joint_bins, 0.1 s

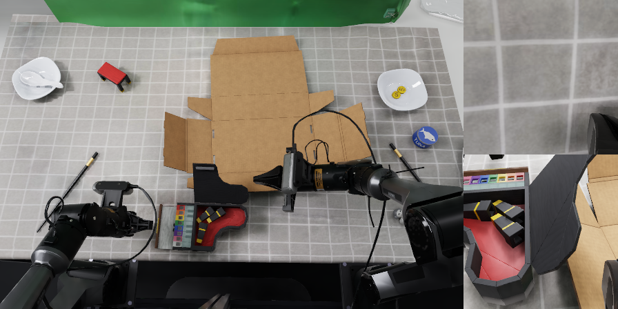R joints 14 97 -29 -84 -59 30, 217 -47 85, 7 90 -43, 100 -9 -2, 0. L joints -8 56 -16 -14 48 5, 118 247 28, 10 -18 -98, -5 -98 18, 0. Camera 2 2 856, 34 2 -94, 2 -100 -2

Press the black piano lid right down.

137 132 117 130 133 136 0 128 128 128 128 128 128 0
